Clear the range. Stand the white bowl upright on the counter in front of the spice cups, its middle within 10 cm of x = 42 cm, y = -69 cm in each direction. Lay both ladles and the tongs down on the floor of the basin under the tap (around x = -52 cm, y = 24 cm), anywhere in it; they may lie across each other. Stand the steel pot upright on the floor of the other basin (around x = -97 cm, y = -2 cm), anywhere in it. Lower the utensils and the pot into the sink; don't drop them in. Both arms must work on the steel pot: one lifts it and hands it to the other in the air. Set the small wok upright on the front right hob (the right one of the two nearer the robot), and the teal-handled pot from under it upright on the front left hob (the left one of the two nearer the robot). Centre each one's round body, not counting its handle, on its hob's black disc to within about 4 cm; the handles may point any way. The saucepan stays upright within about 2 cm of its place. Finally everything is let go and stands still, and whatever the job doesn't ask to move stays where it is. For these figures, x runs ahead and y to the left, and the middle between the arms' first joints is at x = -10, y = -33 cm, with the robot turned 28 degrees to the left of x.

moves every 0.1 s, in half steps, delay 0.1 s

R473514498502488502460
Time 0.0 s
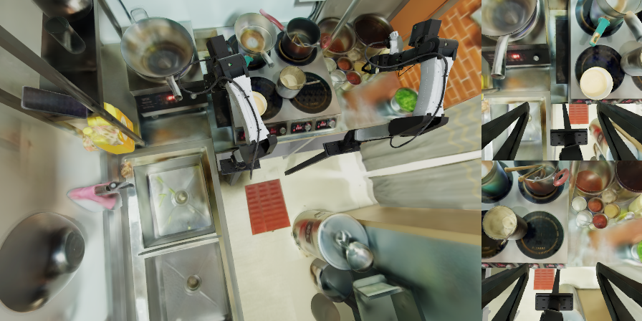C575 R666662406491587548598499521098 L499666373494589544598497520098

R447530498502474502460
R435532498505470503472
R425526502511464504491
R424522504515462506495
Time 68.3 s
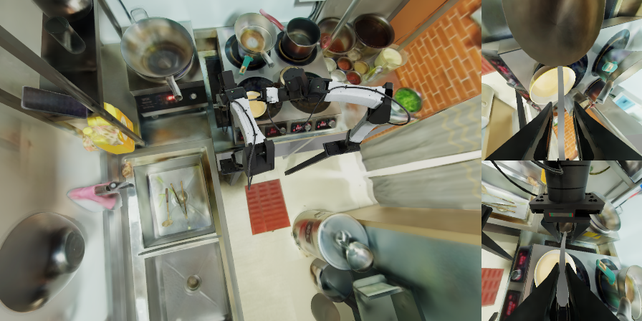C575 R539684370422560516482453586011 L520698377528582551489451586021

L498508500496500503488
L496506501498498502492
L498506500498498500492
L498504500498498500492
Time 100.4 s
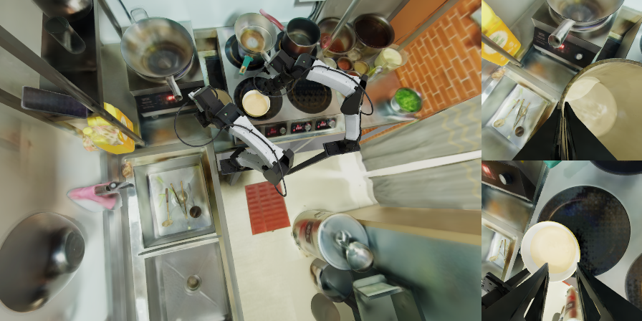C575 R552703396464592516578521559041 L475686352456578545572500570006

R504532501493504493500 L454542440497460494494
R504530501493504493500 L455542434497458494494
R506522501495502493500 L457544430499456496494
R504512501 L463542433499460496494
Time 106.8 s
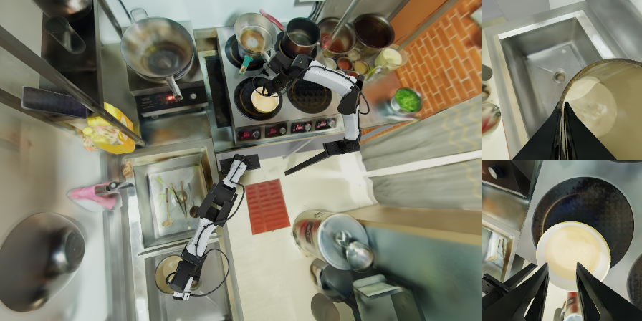C575 R553706396467594513580520557041 L463738170486577438402497519006

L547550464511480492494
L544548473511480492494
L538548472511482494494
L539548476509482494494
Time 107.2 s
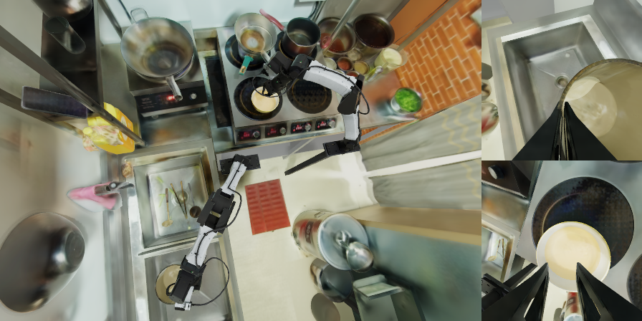C575 R553706396467594513580520557041 L464740161488577437401497514006

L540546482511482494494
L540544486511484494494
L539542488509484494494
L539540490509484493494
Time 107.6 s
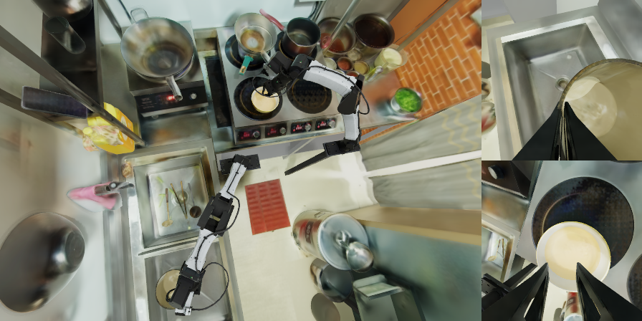C575 R553706396467594513580520557041 L465742157490577437401496512006

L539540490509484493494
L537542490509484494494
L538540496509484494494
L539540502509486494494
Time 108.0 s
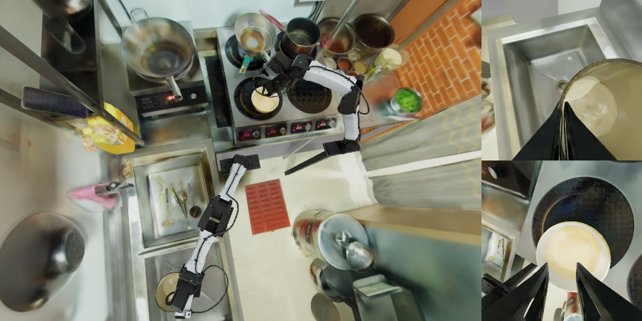C575 R553706396467594513580520557041 L465743154491577437401496510006

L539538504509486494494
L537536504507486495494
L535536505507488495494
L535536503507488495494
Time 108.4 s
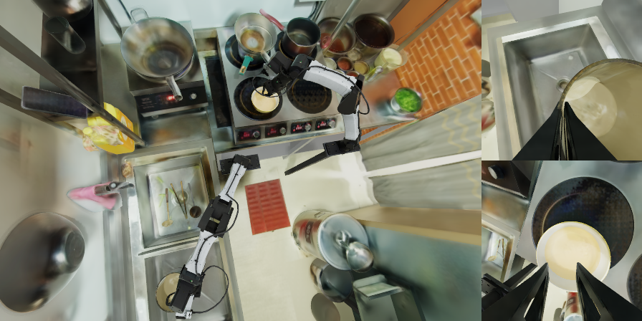C575 R553706396467594513580520557041 L465743154491578438401496509006

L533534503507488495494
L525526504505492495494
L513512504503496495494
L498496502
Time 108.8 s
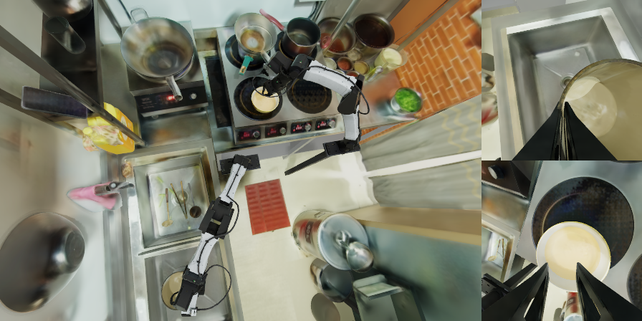C575 R553706396467594513580520557041 L470748155497580440400499504006

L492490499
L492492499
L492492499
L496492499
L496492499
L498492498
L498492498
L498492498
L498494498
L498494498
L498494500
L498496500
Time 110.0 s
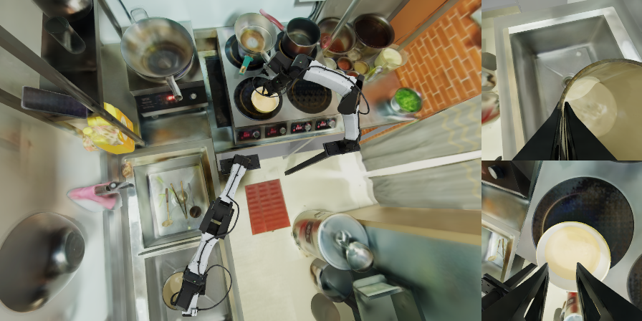C575 R553706396467594513580520557041 L471748154497580440400499503006

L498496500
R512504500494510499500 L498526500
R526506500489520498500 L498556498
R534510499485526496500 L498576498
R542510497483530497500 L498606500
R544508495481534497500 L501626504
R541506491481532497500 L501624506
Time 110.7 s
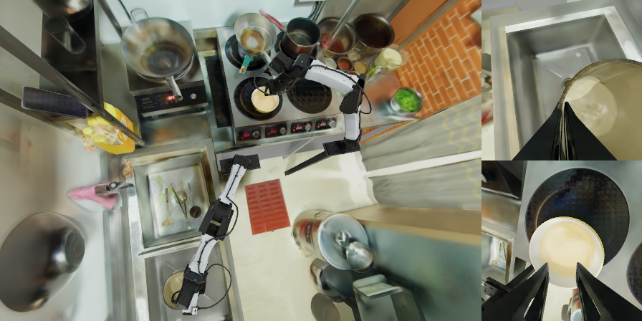C575 R557708397471595511586521547041 L470754153497579439400499503006

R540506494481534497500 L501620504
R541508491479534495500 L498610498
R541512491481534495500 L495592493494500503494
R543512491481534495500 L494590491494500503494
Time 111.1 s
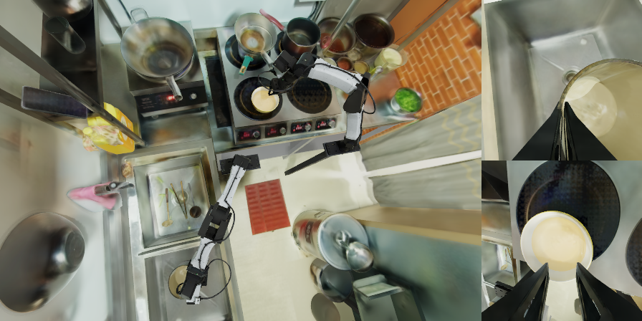C575 R564709398474596508593523530041 L471773155498581442400500504006

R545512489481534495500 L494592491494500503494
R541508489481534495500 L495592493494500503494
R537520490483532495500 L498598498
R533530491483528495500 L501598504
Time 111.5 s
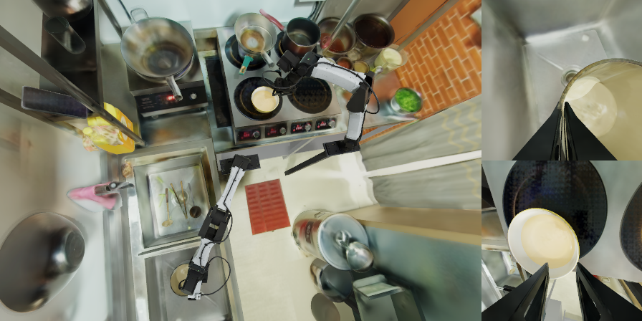C575 R569710398476597505596523515041 L470783153498580440400500504006

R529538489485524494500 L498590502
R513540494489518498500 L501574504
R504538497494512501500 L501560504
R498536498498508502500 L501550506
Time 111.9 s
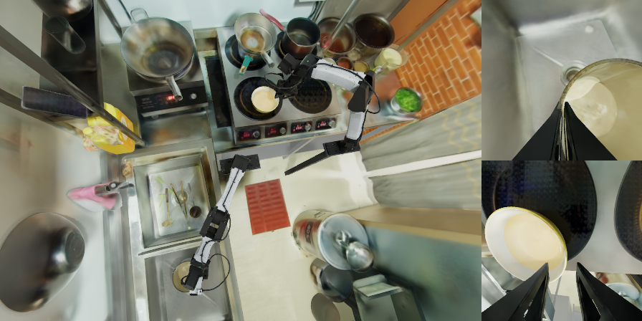C575 R573716397480598501598520504041 L470795153497580440400499504006

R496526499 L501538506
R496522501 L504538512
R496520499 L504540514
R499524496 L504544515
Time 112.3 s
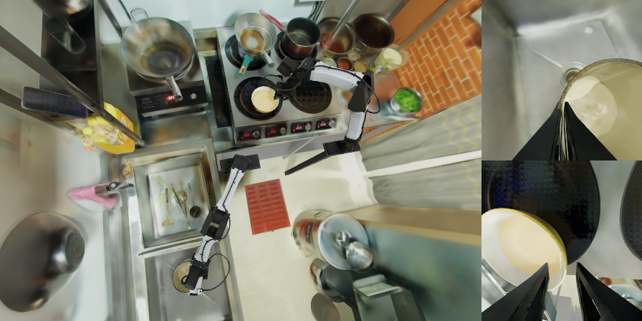C575 R572719397479598501598521503041 L470796152497578438400499504006

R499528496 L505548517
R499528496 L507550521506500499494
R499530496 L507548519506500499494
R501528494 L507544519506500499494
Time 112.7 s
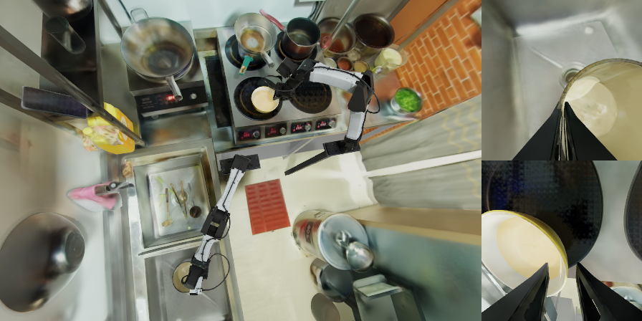C575 R572721397478597502597522503041 L470797151497578438400498504006

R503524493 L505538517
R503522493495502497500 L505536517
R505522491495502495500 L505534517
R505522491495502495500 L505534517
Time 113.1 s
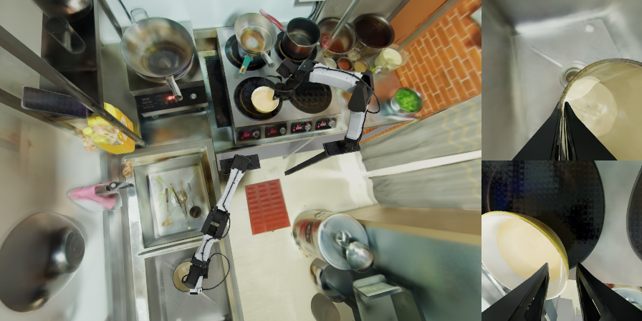C575 R571721398477597502597523503041 L470798152497578438400498504006

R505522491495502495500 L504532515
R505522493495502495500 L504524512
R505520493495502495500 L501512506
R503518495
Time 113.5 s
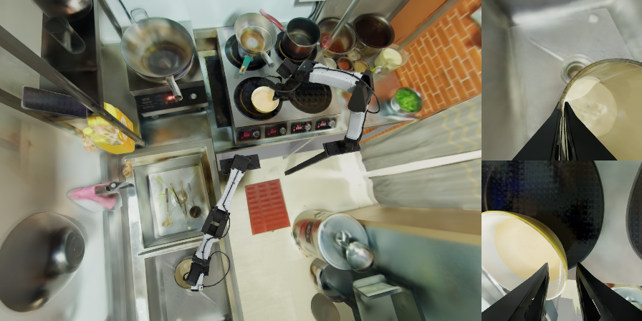C575 R572722397478597502597522501041 L471804155498580440400500504006

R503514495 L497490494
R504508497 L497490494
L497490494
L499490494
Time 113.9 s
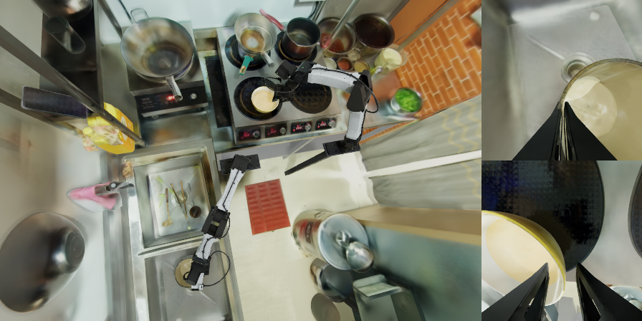C575 R572724397479598501598521501041 L471804155498580440400500504006

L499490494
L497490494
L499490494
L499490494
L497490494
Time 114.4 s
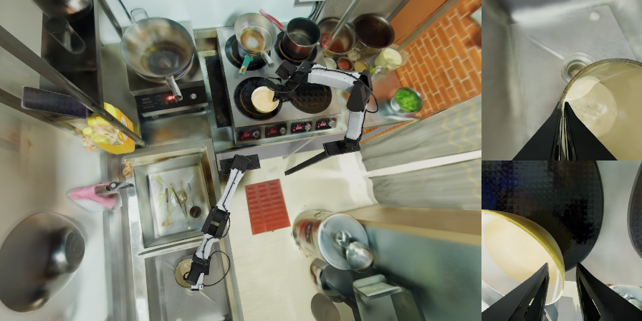C575 R572724397480598500598520501041 L471804154498580440400499503006

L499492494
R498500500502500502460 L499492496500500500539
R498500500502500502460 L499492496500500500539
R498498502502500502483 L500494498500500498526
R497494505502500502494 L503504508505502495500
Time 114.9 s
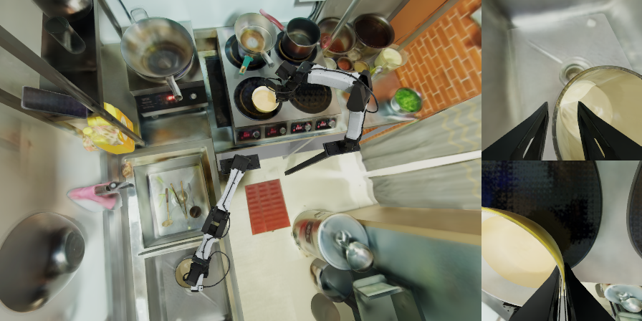C575 R573725397480598500598520500007 L470801152495578437400497503044

R495494505502498502494 L508514513507502495500
R494494503502498502494 L509520517509502494500
R494494503 L509524521509500494500
R496464503 L509488529507500495500
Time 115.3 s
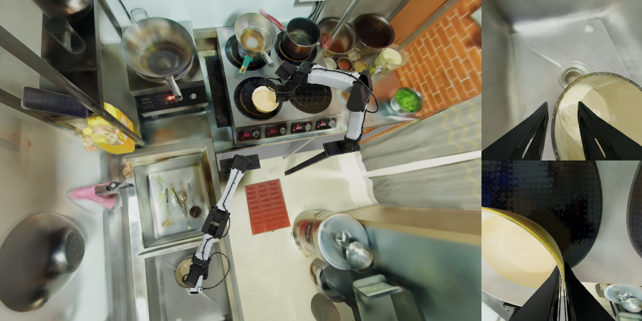C575 R573725397480598500598520500007 L469800152495578437400497503044

R496434503 L508452535505500495500
R523412504503504504494 L504410536
R542396508503506508494 L490368512488500504500
R567412504504512510494 L482366503483500509530
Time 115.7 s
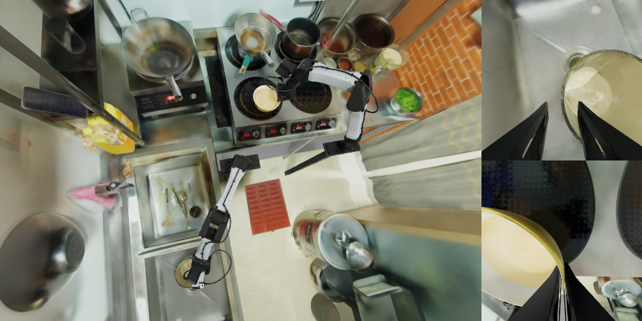C575 R575721396484599499599516500007 L473795161498583445400500503044

R586418507506518511494 L485388510487500510530
R590432508506520511494 L492416524493498509516
R554444508508514513494 L496460527499498506500
R548454511508516513494 L495464533501498508500
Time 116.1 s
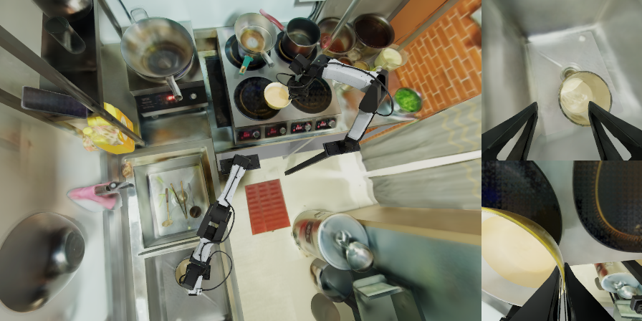C575 R590715396485599499599514491007 L471774161495579439400497503074

R554460510508518513494 L493454535501500508500
R570460509508524513494 L492436542502500510500
R551456514510520515494 L490440526497500509500
R547456517513522516494 L488438526498500511500
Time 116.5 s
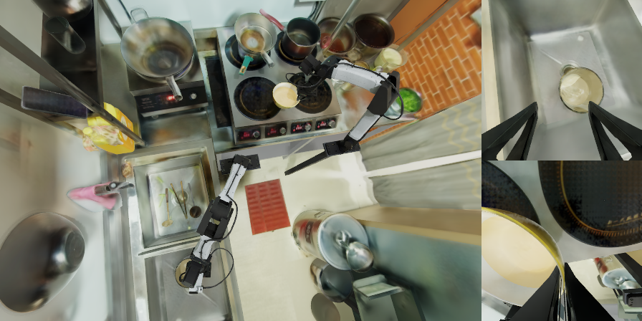C575 R602715396487599499598512482007 L472766166494580440400494503074

R549460517513522516494 L490446538500500510500
R567466514510524515494 L494446554504502510500
R549464515510520513494 L492460542503502508500
R549466517512520512494 L490452538501502508500
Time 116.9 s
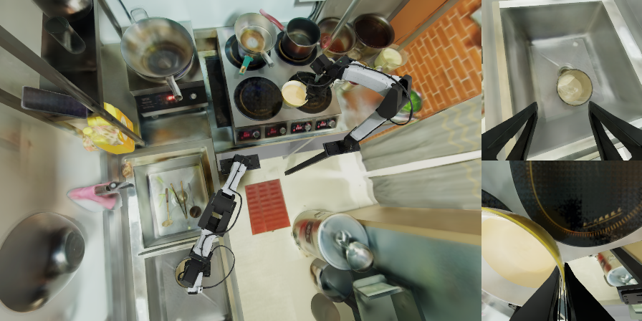C575 R613714397487599502595513471007 L471754170490579439401490503074

R551468516512522512494 L491454546503502508500
R569472511510524513494 L496454563507502509500
R553470514510520513494 L496466551507502507500
R553470514512520512494 L494462550505502507500
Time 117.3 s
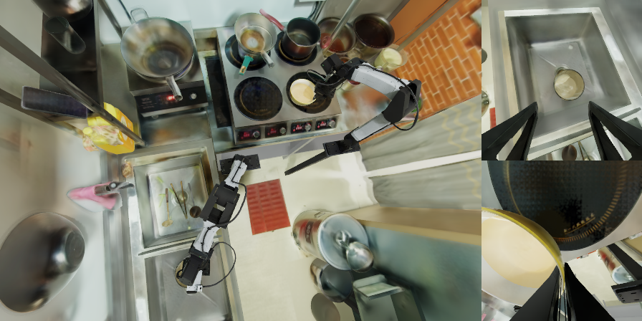C575 R625713398487599504590514460007 L471744176487578438401486504074

R554472512512522510494 L495464556507502507500
R568476509512524510494 L497462569509502507500
R553474512511520508494 L497472555507502505500
R553476512511518508494 L496468553507502507500
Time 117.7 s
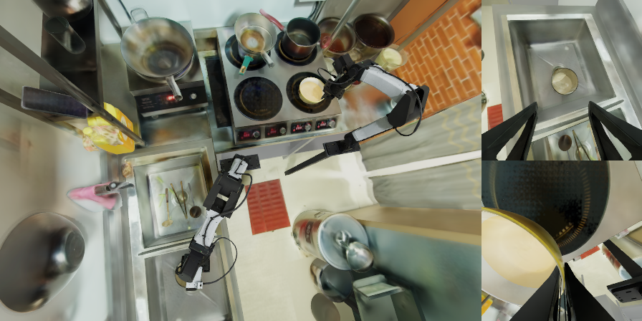C575 R636713398487599507584515448007 L470734182483577438402483505074

R557478513511520508494 L497470559509502507500
R571480511511524508494 L499466571511504506500
R557478513511520506494 L497476557509504505500
R553476512511518506494 L495472557509504505500
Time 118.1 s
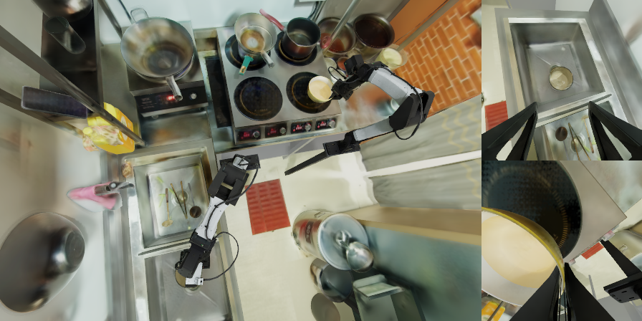C575 R650713399488599510574515434007 L470722190479576438403478507074

R556480511511518506494 L496474563509504505500
R570482509511524506494 L500472577513504504500
R556480509511518504494 L499482561511504504500
R550480510511518504494 L497478559509504505500
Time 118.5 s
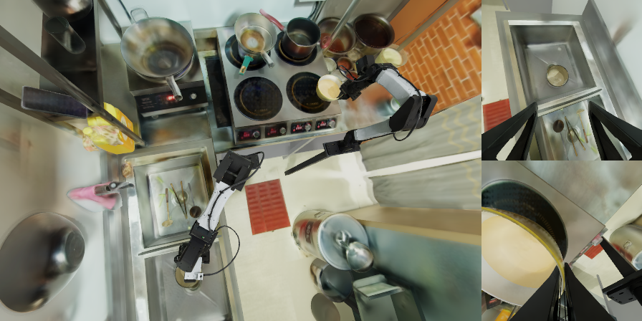C575 R661713400489599511563516424007 L469713197475575438403475508074

R552480510513518504494 L498484567511504504500
R564482510511524504494 L499480581513506504500
R552480510512520502494 L500488563511504504500
R549480513512518502494 L500486563511506504500
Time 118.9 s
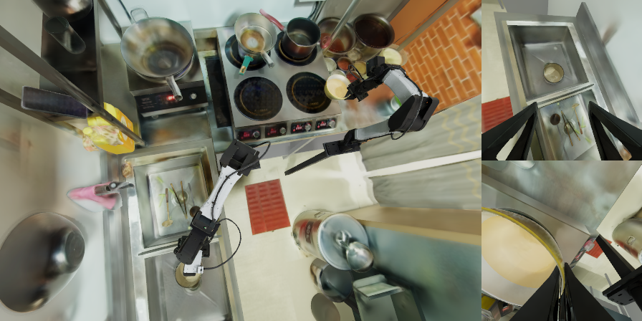C575 R672713400491599513552516416007 L469704205471574439405472511074

R553482512512520502494 L499492569513506504500
R565484514512524502494 L497490585515508504500
R551484514512520500494 L496496567513506504500
R549490518512518500494 L498496567513508504500
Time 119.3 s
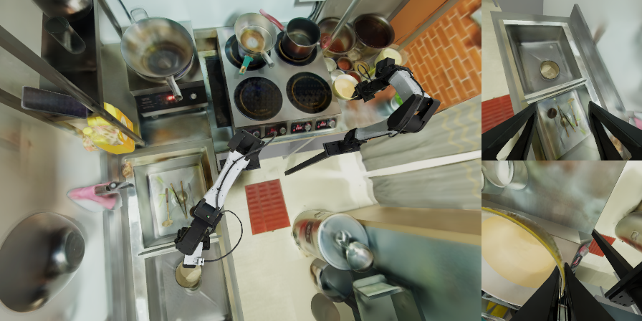C575 R681713399493599514540516410007 L469697214467573440406468514074

R556496523512520500494 L499504573514510502500
R573500525512526500494 L498502591516512501500
R559496525512520498494 L497506571512510502500
R559500529514518498494 L497510573512510502500
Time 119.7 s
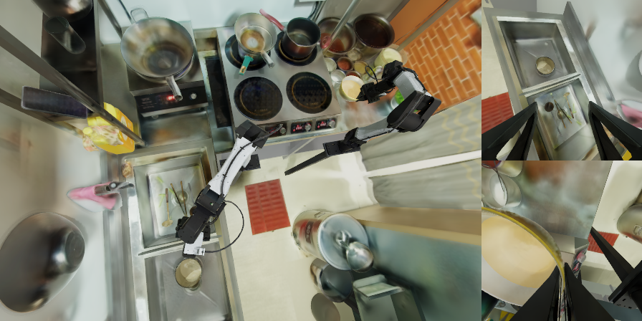C575 R691716399494599513528515405007 L468691225461572443408465518074

R564506530516520497494 L498520579514512502500
R578516532516526497494 L497522596516516501500
R566508530515520496494 L497518573514514502500
R555520530515518496494 L497522571512514502500
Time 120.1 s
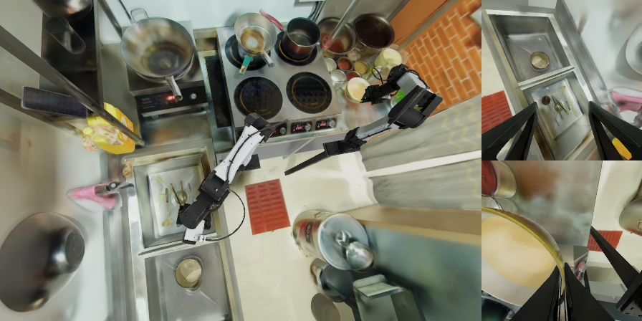C575 R699719399496599514518515403007 L468689235456572447410462523074

R553532528514516496494 L496532578514516502500
R559548527514518498494 L495540596516520501500
R550536524512516498494 L495532574514516502500
R545538527514514496494 L495528572512518500500
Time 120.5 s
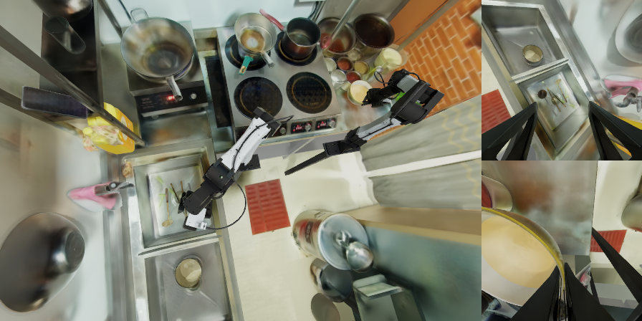C575 R706727400497599514509514401007 L468689246450572452414459529074

R541542532515510494494 L494532578514520500500
R545560529515512494494 L495536596514524500500
R538546524514510496494 L497532573514518500500
R541546526514510496494 L499532571514520498500
